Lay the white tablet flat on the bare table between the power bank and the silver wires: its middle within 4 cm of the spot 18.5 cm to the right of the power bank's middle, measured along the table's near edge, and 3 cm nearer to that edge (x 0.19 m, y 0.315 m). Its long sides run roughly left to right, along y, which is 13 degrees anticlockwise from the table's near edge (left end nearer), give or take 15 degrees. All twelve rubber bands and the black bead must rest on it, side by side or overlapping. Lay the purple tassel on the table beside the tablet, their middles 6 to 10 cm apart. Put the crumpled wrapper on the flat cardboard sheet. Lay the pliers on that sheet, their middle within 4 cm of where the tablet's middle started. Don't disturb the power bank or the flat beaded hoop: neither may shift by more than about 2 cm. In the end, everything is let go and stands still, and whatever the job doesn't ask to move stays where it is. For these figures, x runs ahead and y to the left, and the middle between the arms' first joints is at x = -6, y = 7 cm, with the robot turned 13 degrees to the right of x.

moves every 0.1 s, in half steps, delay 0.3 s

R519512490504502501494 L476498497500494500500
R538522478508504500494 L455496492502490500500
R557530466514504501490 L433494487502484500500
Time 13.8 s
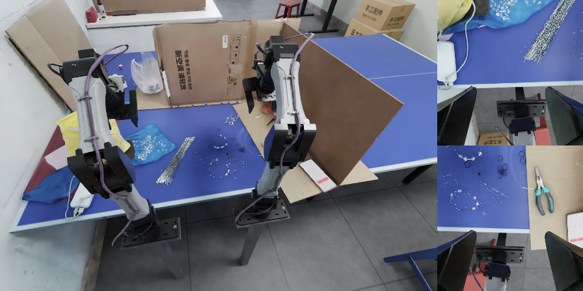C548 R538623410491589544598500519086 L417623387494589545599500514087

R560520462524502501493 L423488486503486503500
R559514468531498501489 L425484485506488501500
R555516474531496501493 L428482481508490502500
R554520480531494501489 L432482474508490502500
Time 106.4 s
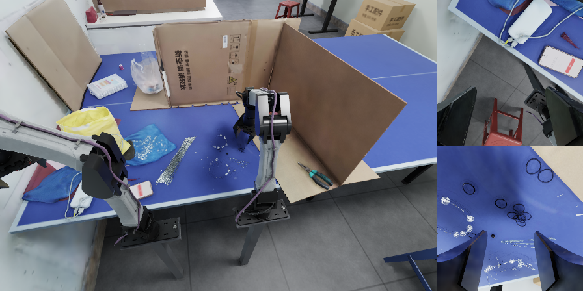C548 R528684429499599513584508447058 L367618333461583539571500571087

R499502504
R499502504
R499502504
R499502504
R499502504
R499502504
R499524496494500499500
R498540491488500499500
R499554485484500498500
R501552486484500498500
R501544488488500499500
R501538488490500500500
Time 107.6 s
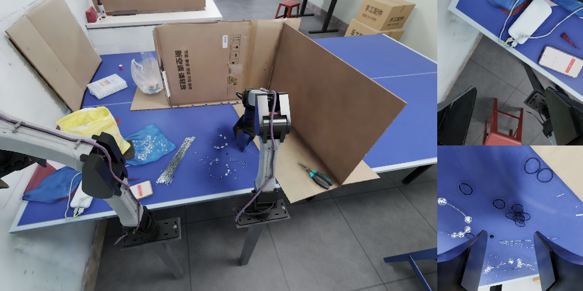C548 R529686428499599510584506447058 L367618333461583539571500571087

R501536488490500500500
R501536488490500500500
R501536488490500500500
R499534487490500500500
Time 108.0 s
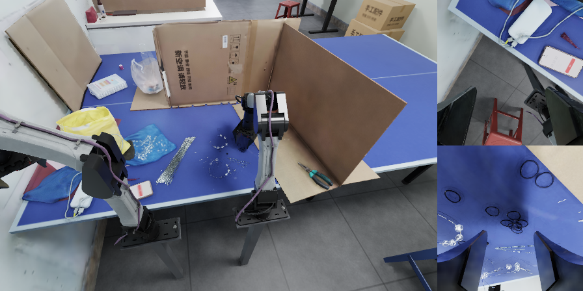C548 R529691427500600505584503446058 L367618333461583539571500571087

R499534487490500500500
R500530490492500500500
R500524492494500499500
R499518494
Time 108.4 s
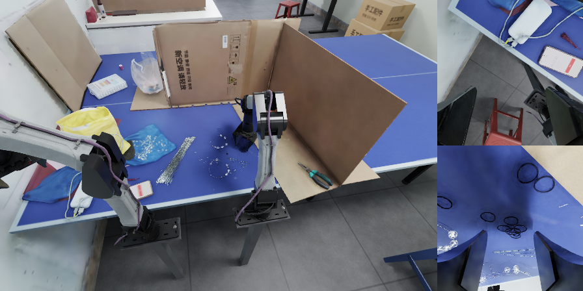C548 R529695426500600501584501446058 L367618333461583539571500571087

R499516494
R501516494
R501516494
R501514494
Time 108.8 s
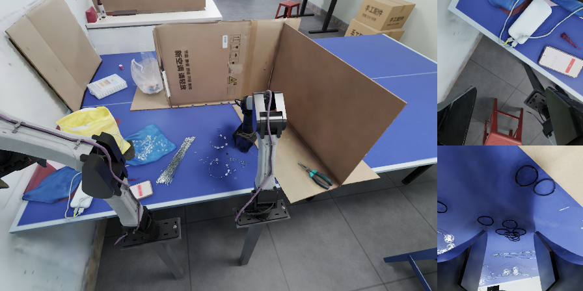C548 R529696425500600499584500446058 L367618333461583539571500571087

R501512494
R501508496
R501506496
R501506496
R501506496
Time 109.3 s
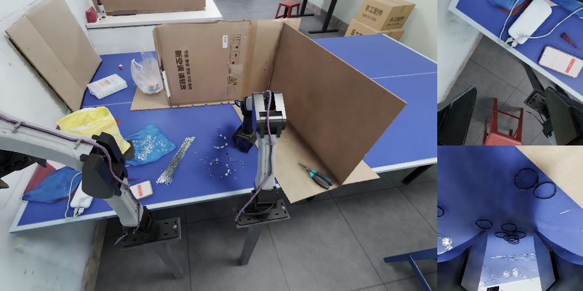C548 R529697425500600498584499446058 L367618333461583539571500571087

R501506496
R501506496
R503506497
R503506497
R501506496
R501506496
R501506496
R503506497498500500495
R501506496498500500495
R500506498498500500494
R500506498498500500494
R501504496498500500494
R500506498498500500494
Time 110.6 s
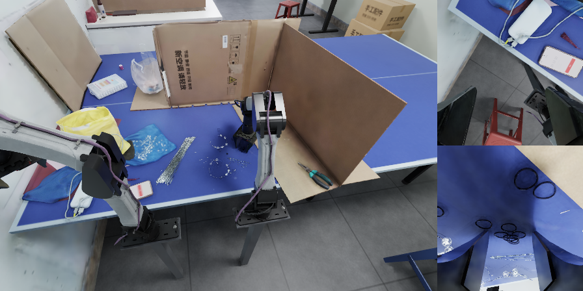C548 R529697425500600498584499446054 L367618333461583539571500571087

R500504498500500500494
R500504498500500500494
R500504498500500500494
R500504498500500500494
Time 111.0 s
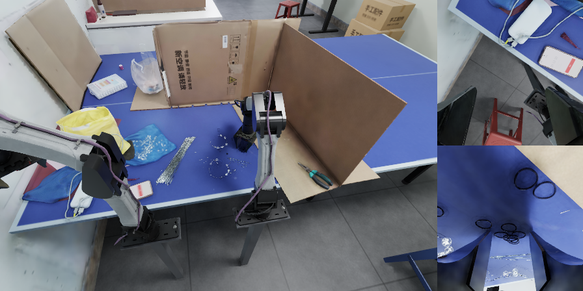C548 R529697425500600498584499446046 L367618333461583539571500571087

R500504498500500500494
R498504498500500500494
R498504498498500500494
R500504498498500500494
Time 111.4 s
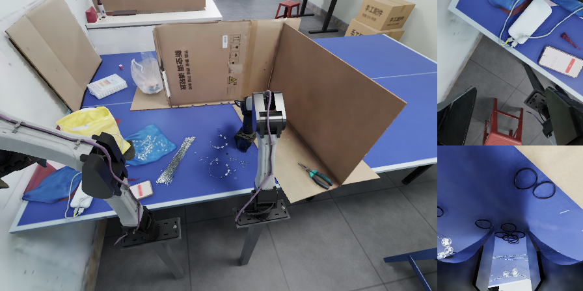C548 R529697425500600498584499446038 L367618333461583539571500571087

R500504498500500500495
R500504498500500500495
R500496500502500500507
R499486504506500501500
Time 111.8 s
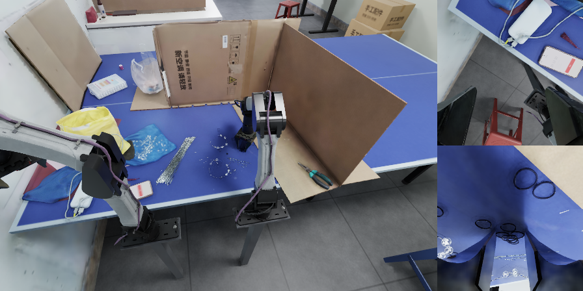C548 R529697425500600498584499446036 L367618333461583539571500571087

R500470510510500502500
R498454516516500502500
R497424522526500502500
R495396530536500504500
